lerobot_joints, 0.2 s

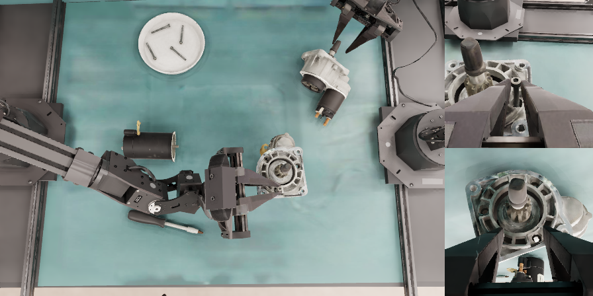R joints -68 5 31 31 72 37, 222 -272 94, -40 35 -85, -52 -85 -10, 31. L joints -21 16 19 -56 -31 45, -119 -89 196, 8 -96 -26, -100 -8 0, 7. Camera -164 13 799, 19 -2 -98, 1 -100 2
{"right_j1.pos": -68.1, "right_j2.pos": 5.5, "right_j3.pos": 31.1, "right_j4.pos": 31.3, "right_j5.pos": 71.6, "right_j6.pos": 37.1, "right_grip.pos": 45, "left_j1.pos": -21.2, "left_j2.pos": 15.6, "left_j3.pos": 19.2, "left_j4.pos": -55.6, "left_j5.pos": -30.8, "left_j6.pos": 45.5, "left_grip.pos": 10}

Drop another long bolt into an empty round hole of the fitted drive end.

{"right_j1.pos": -68.1, "right_j2.pos": 5.5, "right_j3.pos": 31.1, "right_j4.pos": 31.3, "right_j5.pos": 71.6, "right_j6.pos": 37.1, "right_grip.pos": 44, "left_j1.pos": -21.3, "left_j2.pos": 15.7, "left_j3.pos": 19.2, "left_j4.pos": -55.6, "left_j5.pos": -30.8, "left_j6.pos": 45.5, "left_grip.pos": 28}
